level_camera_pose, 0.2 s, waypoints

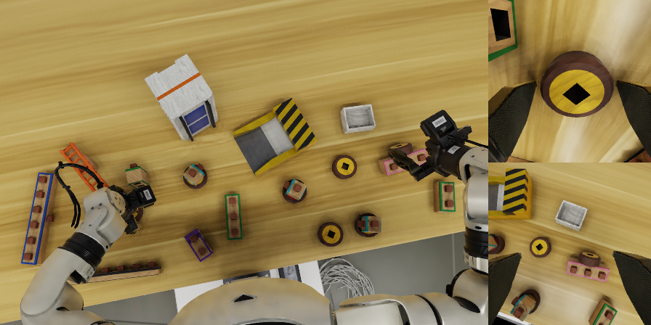R 297 699 179, -29 82 49, 86 0 51, 80. L -247 881 69, -1 100 1, 44 1 -90, 69. Camera 894, 0 98 20, 100 0 0
R574675295471582549586500551080 L438720267499600501544501410069

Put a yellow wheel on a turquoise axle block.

L438720267499600501544501410065
